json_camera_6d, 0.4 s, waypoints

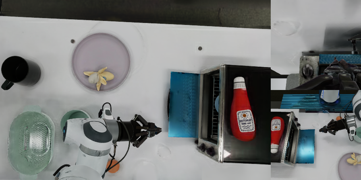R 98 168 952, 82 7 57, 5 -100 5, 0. Camera 1054, 4 -5 -100
{"arm": {"position": [0.098, 0.168, 0.952], "rotation": [-0.571, 0.016, 0.821, 0.046, -0.998, 0.052], "gripper": 0.000}}

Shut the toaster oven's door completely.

{"arm": {"position": [0.107, 0.173, 0.981], "rotation": [-0.572, 0.016, 0.820, 0.052, -0.997, 0.057], "gripper": 0.000}}
